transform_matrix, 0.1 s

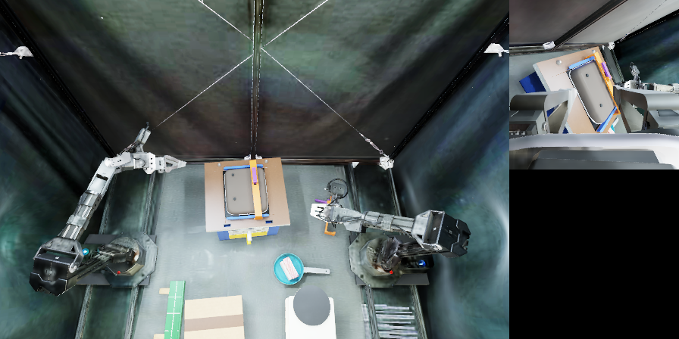R 162 -296 67, 32 -15 -94, 24 97 -7, 27. L 256 246 307, 29 -86 -41, -36 -50 79, 42. Camera -223 18 1238, 45 -2 -90, 0 -100 2
right matrix: -0.916 0.244 0.318 0.162 0.206 0.967 -0.148 -0.296 -0.343 -0.070 -0.937 0.067; gripper: 0.027
left matrix: 0.886 -0.364 0.287 0.256 0.074 -0.499 -0.864 0.246 0.457 0.787 -0.415 0.307; gripper: 0.042

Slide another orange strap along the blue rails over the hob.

right matrix: -0.912 0.260 0.317 0.166 0.217 0.962 -0.166 -0.301 -0.348 -0.083 -0.934 0.058; gripper: 0.028
left matrix: 0.887 -0.363 0.286 0.256 0.075 -0.498 -0.864 0.246 0.456 0.787 -0.415 0.307
